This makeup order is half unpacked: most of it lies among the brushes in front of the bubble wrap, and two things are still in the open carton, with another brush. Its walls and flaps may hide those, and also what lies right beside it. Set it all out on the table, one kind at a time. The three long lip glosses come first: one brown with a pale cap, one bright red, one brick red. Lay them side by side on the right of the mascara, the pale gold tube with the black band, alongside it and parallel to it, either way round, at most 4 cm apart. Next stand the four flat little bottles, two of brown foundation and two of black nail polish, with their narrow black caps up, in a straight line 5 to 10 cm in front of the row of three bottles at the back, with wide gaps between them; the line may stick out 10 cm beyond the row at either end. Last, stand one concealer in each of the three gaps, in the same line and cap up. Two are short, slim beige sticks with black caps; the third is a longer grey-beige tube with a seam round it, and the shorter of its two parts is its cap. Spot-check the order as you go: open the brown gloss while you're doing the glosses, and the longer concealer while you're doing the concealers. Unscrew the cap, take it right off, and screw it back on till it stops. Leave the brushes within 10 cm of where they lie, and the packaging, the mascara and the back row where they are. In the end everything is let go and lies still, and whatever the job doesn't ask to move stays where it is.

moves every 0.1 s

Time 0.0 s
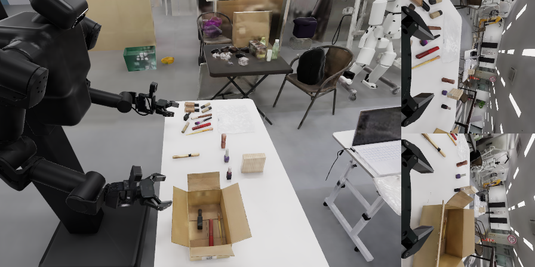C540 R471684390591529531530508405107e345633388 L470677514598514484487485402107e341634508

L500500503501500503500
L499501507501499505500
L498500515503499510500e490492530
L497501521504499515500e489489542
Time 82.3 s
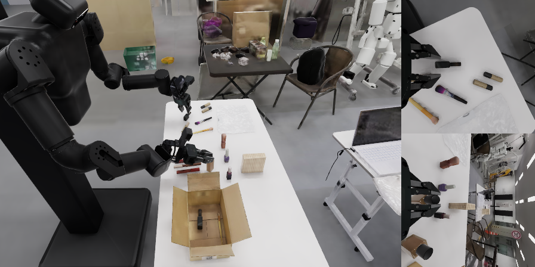C540 R509690439591537516518500402021e410627376 L474697540514596523589498455035e384636529

L499501506499496503500
L499501506499496503500
L501500503499498501500e504497506
Le501497507
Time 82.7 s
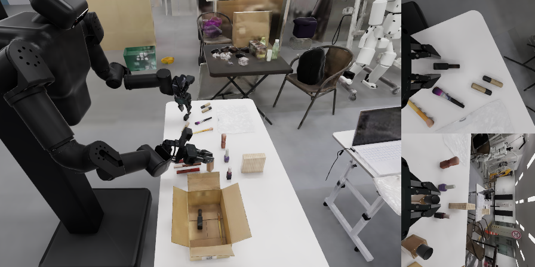C540 R509690439591537516518500402021e410627376 L474697542510597522591500459035e385635530

hold
hold
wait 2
R500501500
R500503500
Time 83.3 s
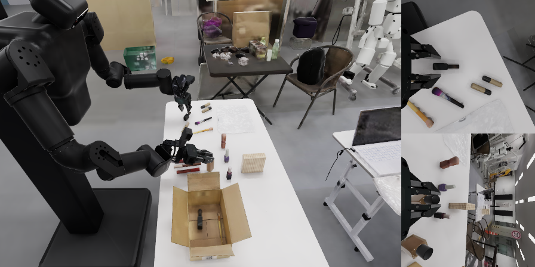C540 R509690439592537516517500402021e410627376 L474697542510597522591500459035e385635530

R500504500
R499504500
R499504500
R498505500
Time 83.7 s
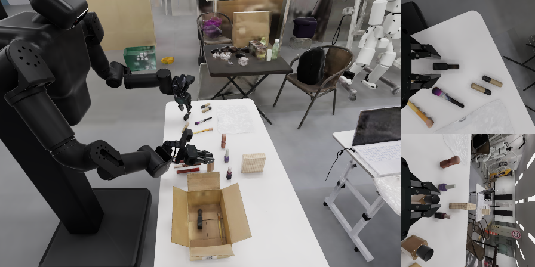C540 R509691439592537516517500402021e410627377 L474697542510597522591500459035e385635531

R498505500
R499505500
R499505501
R498506500
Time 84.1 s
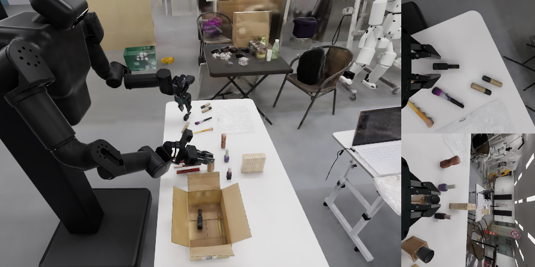C540 R510692439592536516517500402021e410628378 L474697542510597522591500459035e385635531

R500500500
R500500500500500500490
hold
hold
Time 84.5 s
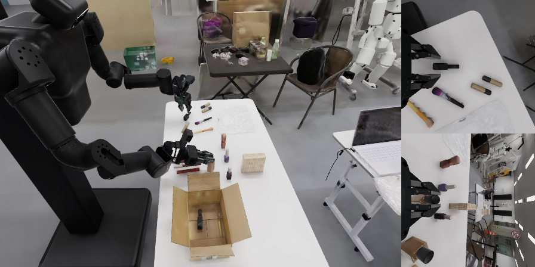C540 R510692439592536516517500402021e410628379 L474697542510597522591500459035e385635531

hold
hold
R499501500500500500514 L500505500
R499501500500500500514 L500509501
R499501500500500500511 L500516503
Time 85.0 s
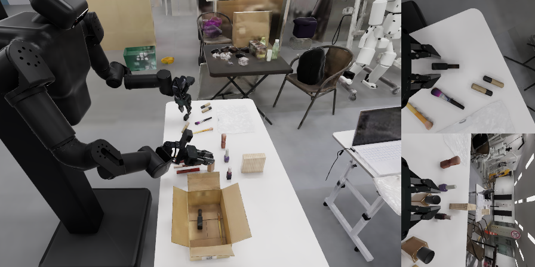C540 R510692439592536516518500402032e410628378 L474700542511597522591499459035e386635530

L501522504
R496495499 L501521503
R492491498 L501517502
R485485497500499501500 L501512501
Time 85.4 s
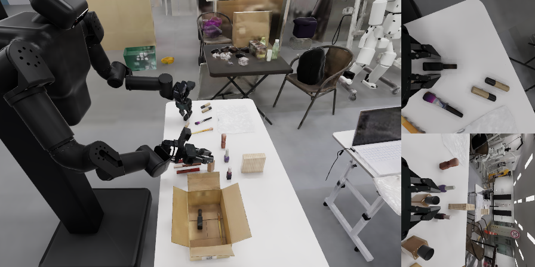C540 R507689439592536517518501402033e409627375 L475708544510597522591499459035e388635530

R480481497 L500510500e504497504
R479478504500495506500 L500508500e503497505
R479479512501490510500 L500506502
R487476516501488511500 L500502500500500501465
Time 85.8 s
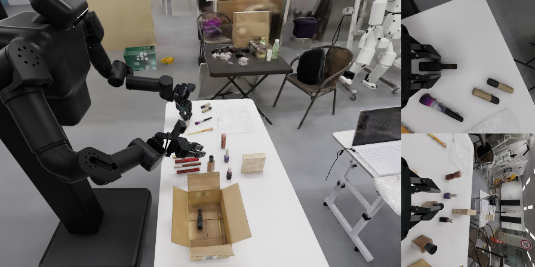C540 R498682443585546526527504404033e409622363 L475711544510597522591500459029e388634531

R491480519501487513500 L500500500500499501466
R493479520501486512500 L500500500500500500478
R494479519501487512500 L500500500500500500481
R494479519501487512500 L500494499500500500481
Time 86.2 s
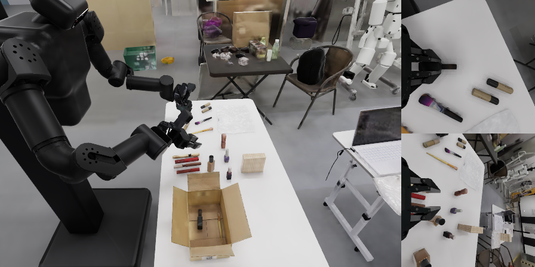C540 R493677452566562542544513411033e416615358 L475710544510597522591500459020e389634531

R495479520501487512500 L500488500500500500481
R495480519501487512500e518486504 L501480498501501499490
R495479520501487512500e519487508 L501475497502502498490
R495480520502488513500 L502478486503506494490
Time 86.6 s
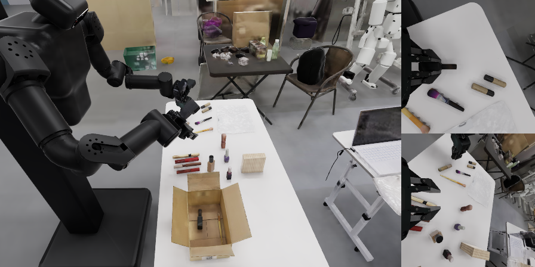C540 R488670460542573554557525422033e423609360 L476702542513596524590499457020e386634532

R495480520502488513500 L503483477506510490490e480502503
R498485514500491509500 L502490469507513489490
R501488510500493505500 L501493466508514489490
R501494505500497502500 L501494466508513489490
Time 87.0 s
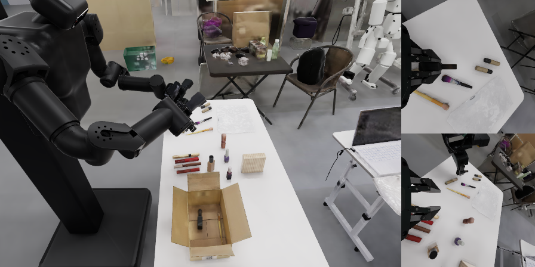C540 R486665466525576559562534430033e430604365 L478697531533589530580490441020e378635532

R502497501 L502494465507514489490
L502494464507514489490
L502494465507513489490
L502494465507514489490
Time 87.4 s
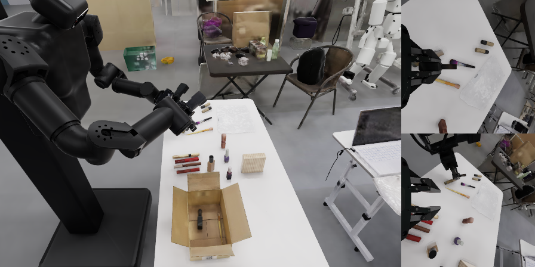C540 R486665466525577559562534429033e430604365 L480693517554578531565485425020e373636531

L502493465508514488490
L501493466508513488490
L501494464507513489490
L502494465507514489490
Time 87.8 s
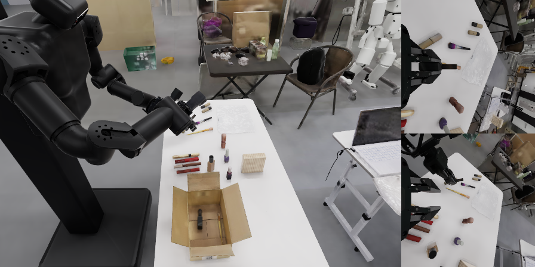C540 R486665466525577559562534429033e430604365 L482689503573563527546484412020e370637530

L502494465507514489490
L502494466508513489490
L503494466508513489490
L504493466507513489490
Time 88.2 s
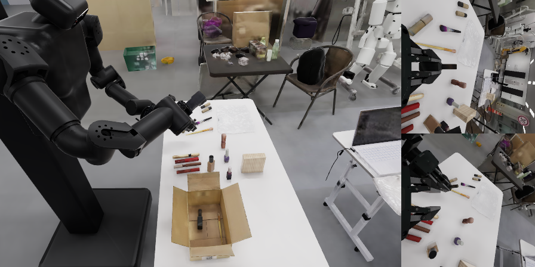C540 R486665466525577559562534429033e430604365 L484686489587546517525489404020e371637528

L503494469507512490490
L502496479504508493490
L502497483503506495490
L503496484504506494490
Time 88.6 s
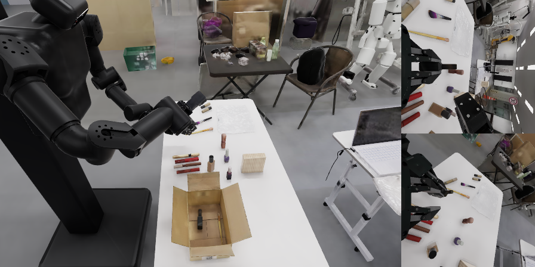C540 R486665466525577559562534429033e430604365 L485685480593536510512494401020e372638527

L502496484503506495490
L501497488503505496490
L502497490502504496490
L501499493501502498490
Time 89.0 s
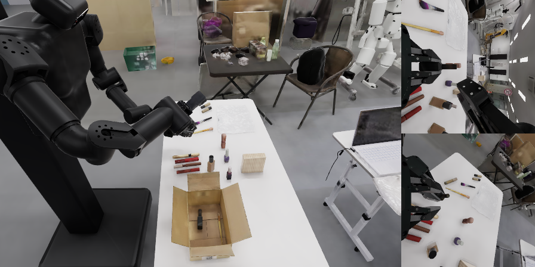C540 R486665466525577559562534429033e430604365 L485684476595530505506497400020e374638526

L501498494501502498490
L501497493502503497490
L501498492502503497490
L502498492501503498490
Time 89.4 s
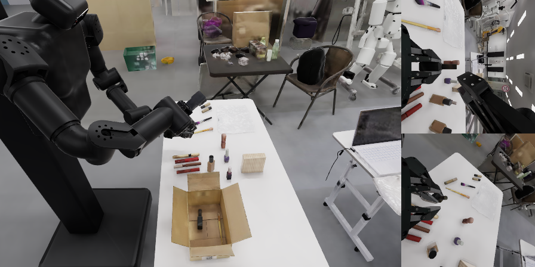C540 R486665466525577559562534429033e430604365 L485683473596527502502499400020e374638525

L501498495
L501498498
hold
hold
R502507506
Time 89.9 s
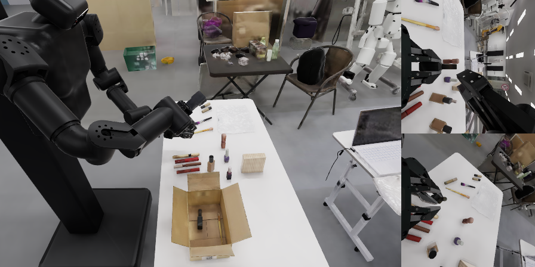C540 R486665466526577559562533429033e430604366 L486683472596527501501500400020e375638525

R503514513500499501500
R502516514
R503513511
R504512509
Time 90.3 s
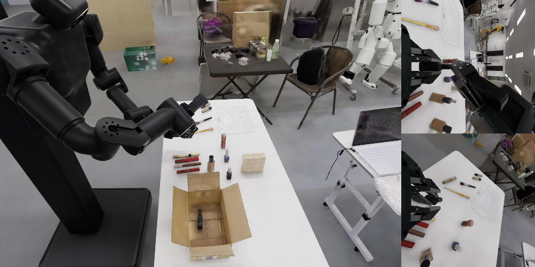C540 R488671471525577559563534430033e432605371 L486683472596526501501500400020e375638525

R503512509
R501510507
R500508505
R500506503
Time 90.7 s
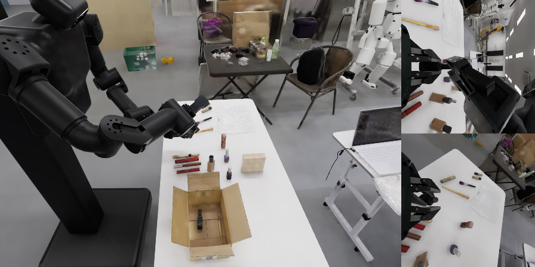C540 R489674473525577559563534430033e432606375 L486683472596526501501500400020e375638525

R499504502
R499502501500500501466
R499502501500500501466
R499502500500500500479
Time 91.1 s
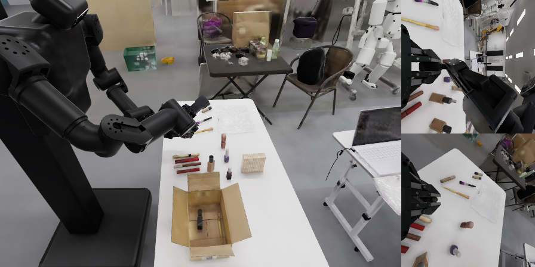C540 R489674473524577559563534430013e432606375 L486683472596526501501500400020e375638525

R499501501500500500487
R499501500500500500487
R499501500500500500487
L500500500500500500515
L500500500500500500515
L500500500500500499513
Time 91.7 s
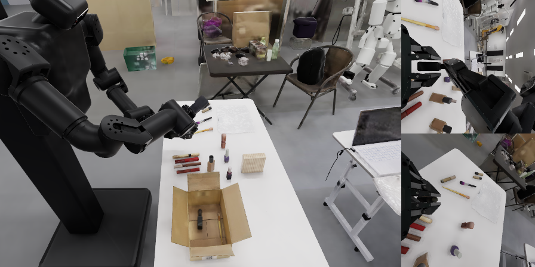C540 R488675474524577559562534430013e432607375 L486682472597526501501500400031e375638525

hold
hold
hold
hold
L494499501
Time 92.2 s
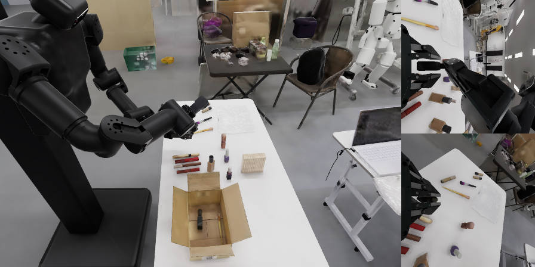C540 R488675474524577559563534430013e432607375 L486682472597526501501500400034e374638525

L488497500
L480495502
L475494503500500502500
R505503499500501497490 L479495514500500505500
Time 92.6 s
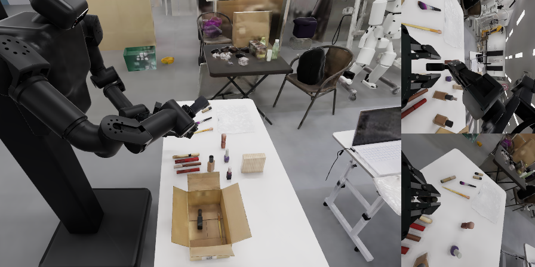C540 R489675474525577559563533430013e432607375 L478680473596528500501499400034e370636530

R509506498500501494490 L485494523500499507500
R512513496500502489490 L494494532500498508500
R517518494499503484490 L500494534500499509500
R517521493499503483490 L503493536500499509500
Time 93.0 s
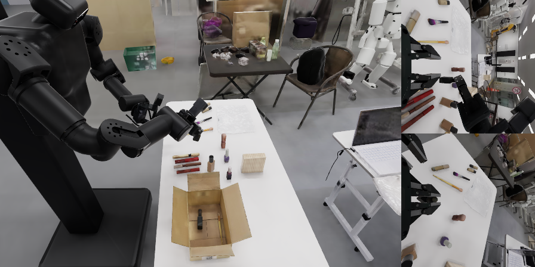C540 R497679472543570558566520427013e429610375 L475679485591541502502499400034e368631541

R518522493499503483490 L504493536500498509500
R517523493499503484490 L503493536500498509500
R516524495500502484490 L504492536500499509500
R510524497500502489490 L504493536501499508500
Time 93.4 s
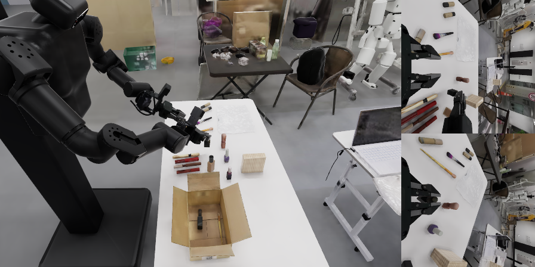C540 R506686469562556555565502424013e425616378 L476677498584554502504498400034e369625552

R504524497499502495490 L504492536501498508500e501484520
R501519500 L503493536500498509500
R499518500 L505492536500498509500
R498514501 L505493537501499509500
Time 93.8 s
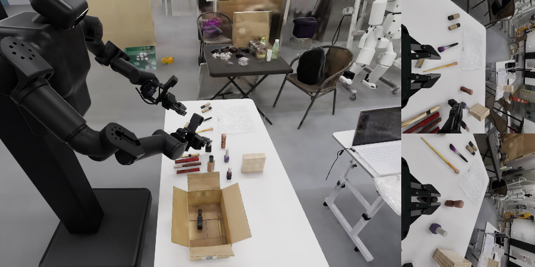C540 R507693469564555554564500424013e423619383 L476676512575567504506498400034e370618560

R498511501 L505492537501499508500
R499506501 L505492536501498508500
R498503500 L505493533501498508500
L506494524501499504500
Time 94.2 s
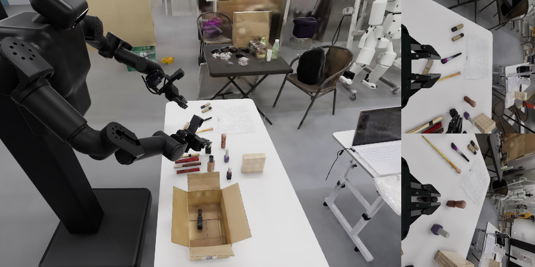C540 R507695469564555554564500424013e423620385 L477674524566575505508499400034e373610566

L505494520501499503500
L502497517500499505500
L504496518500499503500
L503496514500499502500
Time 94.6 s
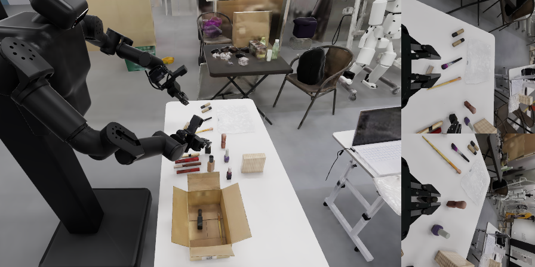C540 R507695469564555554565500424013e423620385 L477673530561579505509499400034e375607568

L502497512501499502500
L502498508
L502498508500499502500
L501498509
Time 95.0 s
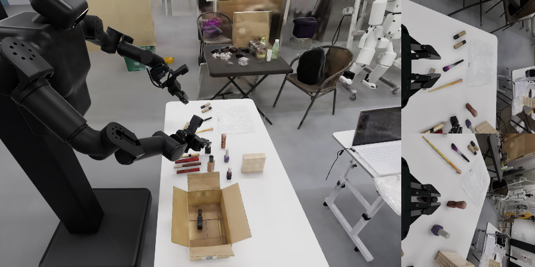C540 R506695469564555554565500424013e423620385 L477673533558581505509499400034e376605569

L504496511501499501500
L502498509500500502500e501500500
L502498506
L502498503
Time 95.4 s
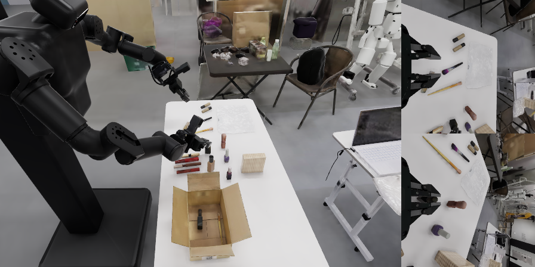C540 R506695469564555554565500424013e423620385 L478672536557582505509500400034e376605570

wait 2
R500501500
R500503500
R500504500
R500504501
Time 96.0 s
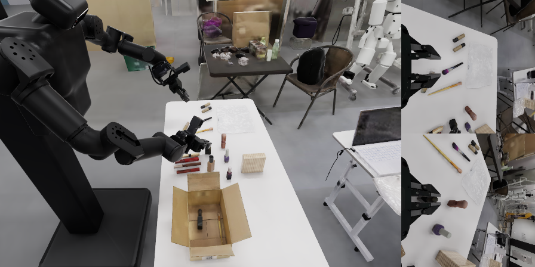C540 R507696469564555554565500424013e422620386 L478672536557582505509500400034e376605570

R500503502
R500503501
R500503502
R500500500
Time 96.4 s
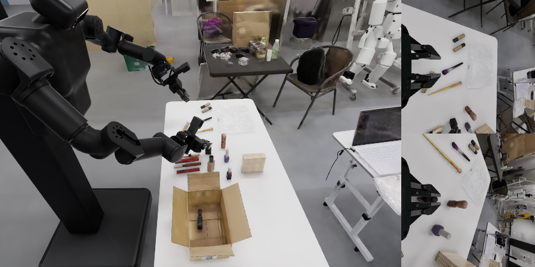C540 R507697469564554554565500424013e422620387 L478672536557582505509500400034e376605570

R500500500
hold
hold
hold
R501500499500500500514
